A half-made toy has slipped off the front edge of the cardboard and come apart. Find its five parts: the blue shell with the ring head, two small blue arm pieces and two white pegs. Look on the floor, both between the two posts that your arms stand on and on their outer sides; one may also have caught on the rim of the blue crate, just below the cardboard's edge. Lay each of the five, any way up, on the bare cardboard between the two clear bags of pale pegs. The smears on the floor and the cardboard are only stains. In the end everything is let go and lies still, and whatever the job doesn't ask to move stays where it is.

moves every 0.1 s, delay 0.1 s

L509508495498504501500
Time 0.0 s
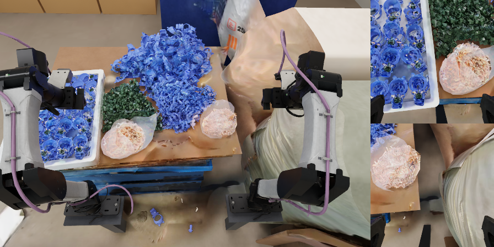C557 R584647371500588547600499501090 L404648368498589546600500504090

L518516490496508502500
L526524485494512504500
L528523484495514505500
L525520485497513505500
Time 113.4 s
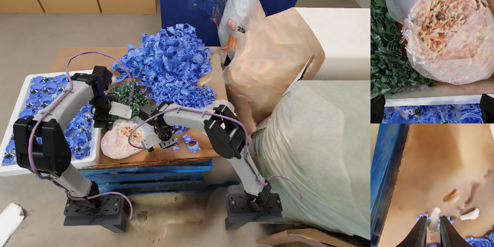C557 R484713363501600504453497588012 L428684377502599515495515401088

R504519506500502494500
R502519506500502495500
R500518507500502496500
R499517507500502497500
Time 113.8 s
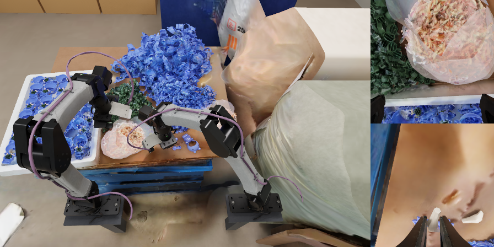C557 R484716364505600503454499589012 L428684377502599515495515401088

R499516507500502497500
R499516507500501497500
R498514506
R499512504
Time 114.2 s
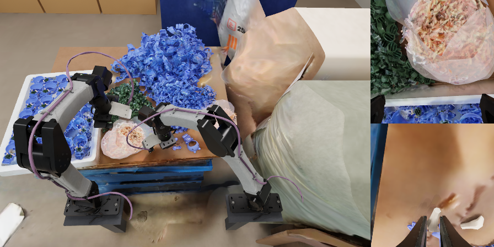C557 R484719365507600503455500589012 L428684377502599515495515401088

R499510503
R499509503
R499509503
R499509503
R499509503
R500508502
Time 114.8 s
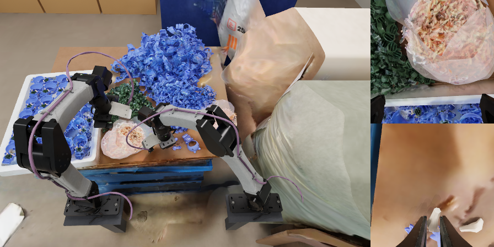C557 R484720366507600503455500589012 L428684377502599515495515401088

R500505501
R500502501
hold
hold
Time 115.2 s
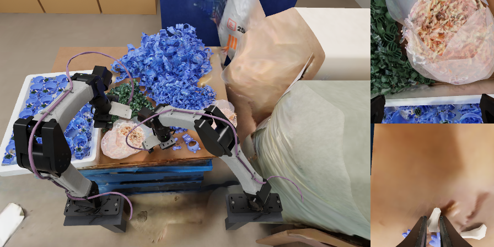C557 R484721366508600503455501589012 L428684377502599515495515401088

R500500501501501500514
R499500501501501500513
R499500501501501500509
hold
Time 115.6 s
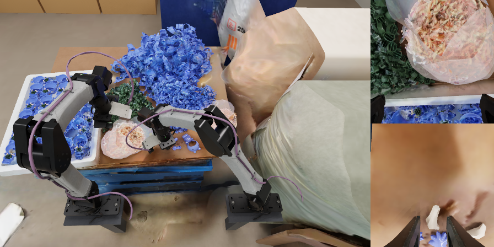C557 R484721366509600504455501589024 L428684377502599515495515401088

hold
hold
R502488502499500501500
R505475504
R517469508497501502500
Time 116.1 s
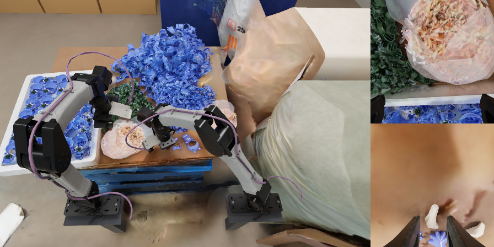C557 R484721367509600504456500590024 L428684377502599515495515401088

R530466511496502503500
R535465510495502504500
R540468507495501506517
R540474503495500507517
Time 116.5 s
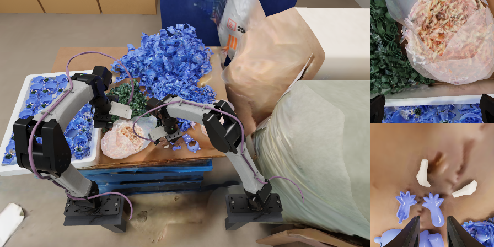C557 R493714373508600501461502592028 L428684377502599515495515401088

R542481500495500507509
R526485500497499507500
R525485500498499508516
R527484500499499508516
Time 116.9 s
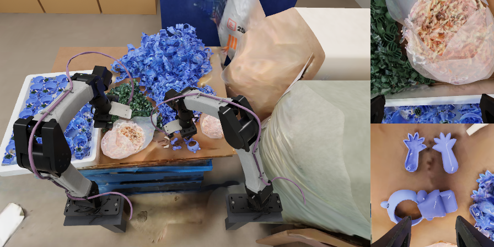C557 R507711375505600496466505594044 L428684377502599515495515401088

R535483498499500508509
R525483499500500508500
R530473503503502506517
R535464504505504504517
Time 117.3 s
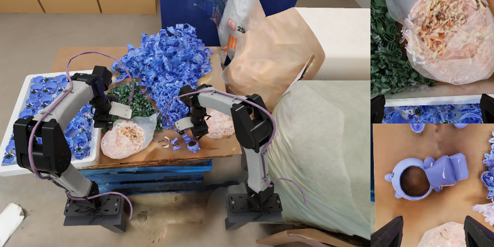C557 R518708376500600495469505595060 L428684377502599515495515401088

R546457504507506502525
R556454505508508501517
R556463501506508500509
R552474496504506499500
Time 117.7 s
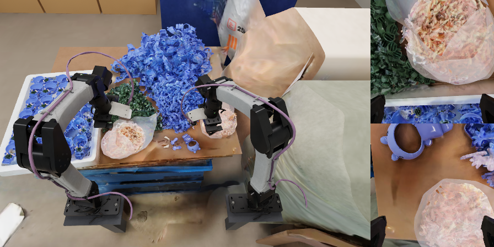C557 R532696381497600504479496598088 L428684377502599515495515401088

R546482493503504499500
R531488492
R525486493503501500500
R523485495504501501500
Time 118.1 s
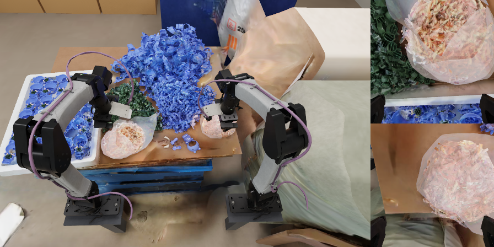C557 R546691382498600507488493599088 L428684377502599515495515401088

R524485495505502501500
R522485495505502501500
R515488495504500501500
R511491495503500501500
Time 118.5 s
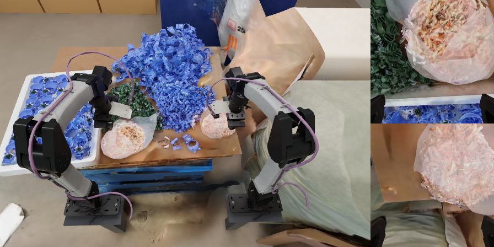C557 R553688382498599511492488599088 L428684377502599515495515401088

R510492495
R510492494503500500500
R509491494503500501500
R509491494503499501500
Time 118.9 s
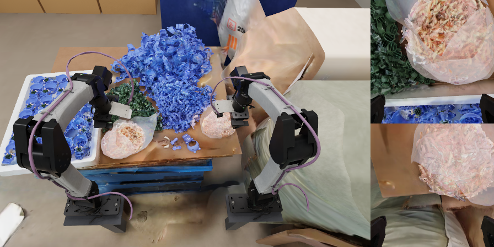C557 R556687383498599513494487599088 L428684377502599515495515401088

R509491495503499501500
R507493495503499501500
R504494494
R501494494
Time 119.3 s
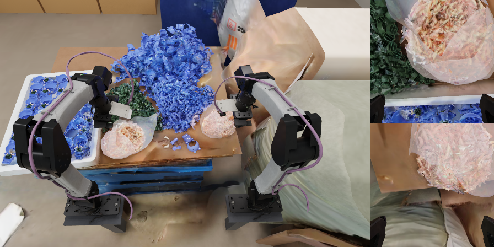C557 R559685383499599515496485599088 L428684377502599515495515401088

R500495494
R500495494
R500495494
R500495494
R500495494
R500495494
R500496495
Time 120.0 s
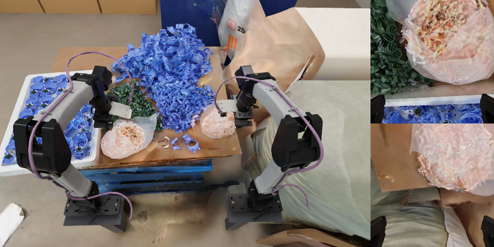C557 R559685382498599515495485599088 L428684377502599515495515401088

R499498497
R499501498
R499502498
R498502498
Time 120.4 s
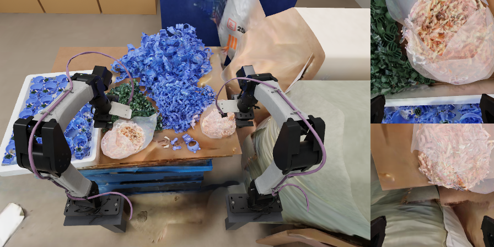C557 R559684382498599517494483598088 L428684377502599515495515401088

R498502498
R499501498
R499501498
R498501499
R498501499
R498501499
R498501499
R498501499
R499501499
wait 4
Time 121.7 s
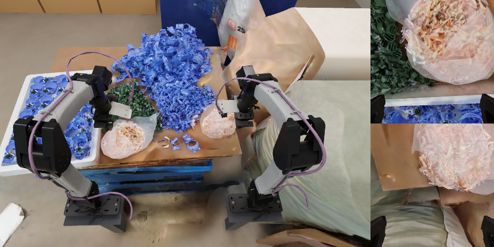C557 R559684381498599516494483598088 L428684377502599515495515401088

hold
hold
hold
hold
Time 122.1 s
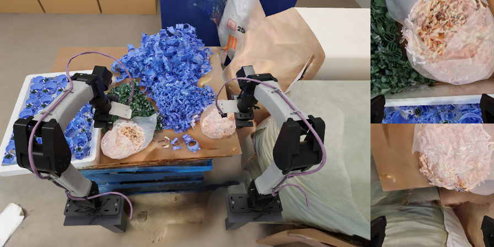C557 R559684381497599516494484598088 L428684377502599515495515401088

done
